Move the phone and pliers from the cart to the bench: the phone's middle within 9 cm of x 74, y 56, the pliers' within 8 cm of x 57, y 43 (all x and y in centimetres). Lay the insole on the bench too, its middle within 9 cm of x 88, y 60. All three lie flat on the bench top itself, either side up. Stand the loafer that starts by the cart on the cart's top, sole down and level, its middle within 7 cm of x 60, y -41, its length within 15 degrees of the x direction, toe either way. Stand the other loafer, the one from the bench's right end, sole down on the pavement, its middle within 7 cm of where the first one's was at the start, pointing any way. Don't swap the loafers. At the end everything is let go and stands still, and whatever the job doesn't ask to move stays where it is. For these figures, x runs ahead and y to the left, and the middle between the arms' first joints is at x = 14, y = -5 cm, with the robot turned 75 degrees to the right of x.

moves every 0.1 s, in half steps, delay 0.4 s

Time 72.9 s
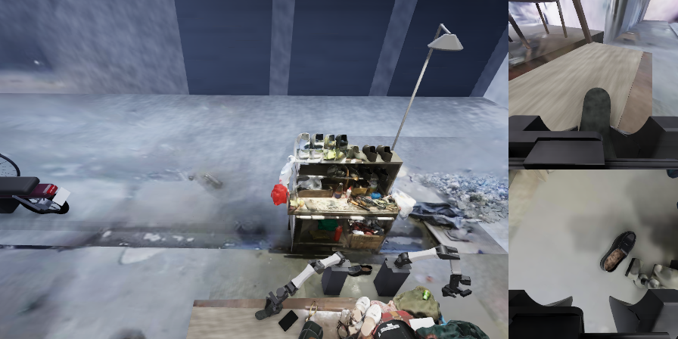C537 R895999495508592462405496469072 L521981455422544455449499586061

R482542449490526495500 L497494482496494506500
R483534457490522495500 L498496484496494506500
R488530464490520495500 L500498483496494506500
R487530466492520495500 L500500483496494506500
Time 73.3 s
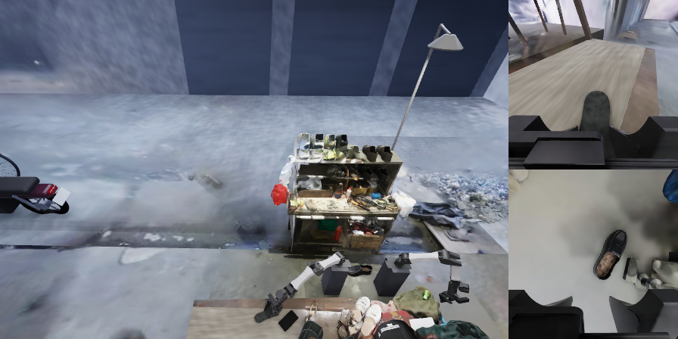C537 R889999486501591458401495487072 L520986455422544455450499586061

R483530468492518497500 L500502483496494506500
R482528470493516498500 L500502483496494506500
R486524475493514498500 L500504483496494506500
R488522479496512500500 L501504485496494506500
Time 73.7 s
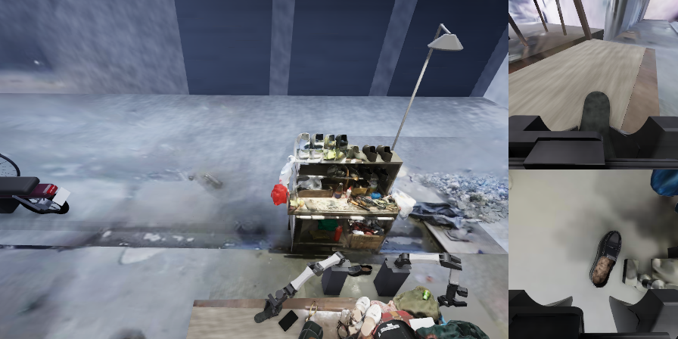C537 R886999481498590456400496497072 L520987455422544455450499586061

R489520478496512500500 L501506485496494506500
R488520479496510500500 L501506485496494506500
R488520479496510500500 L501508485496494506500
R490518485496508500500 L502508484498494505500
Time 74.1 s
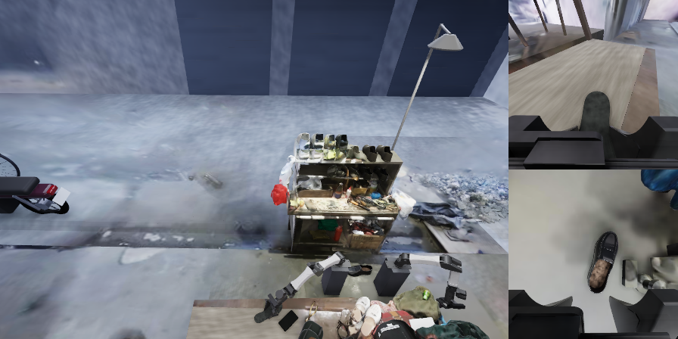C537 R883999478495589454400496503072 L520987455422544455450499586061

R493514488496506500500 L502508484498494505500
R496512489496506500500 L502508484498494505500
R496510491496506500500 L502508484498494505500
R495510491 L503508486497496503500
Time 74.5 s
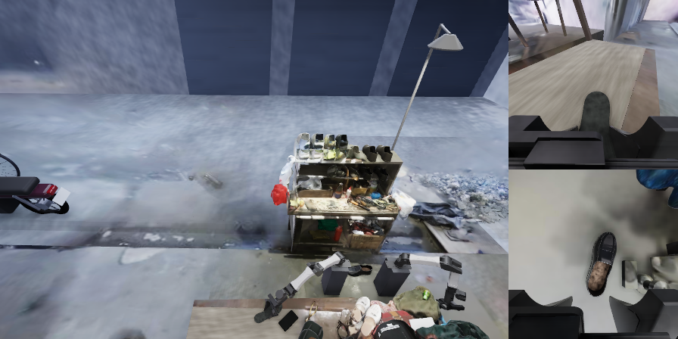C537 R882999476494588454400497506072 L519987455422543455450499586061

R493510492 L506508487
R493510494 L505508492
R496506495 L506508493
R500502496 L508508493
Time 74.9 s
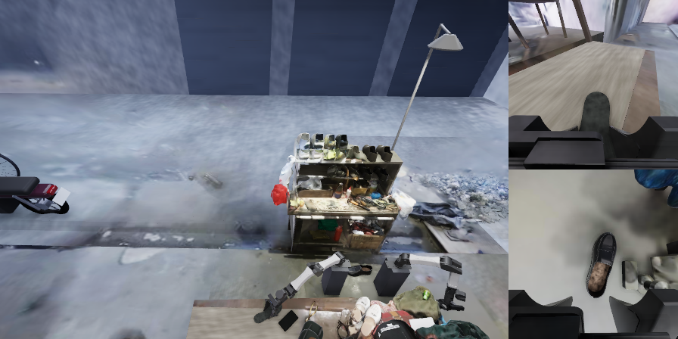C537 R882999476494588453400497508072 L519987454421541455450499586061

R503498497 L509508495
R504498499 L509508495
L507508495
L507508495
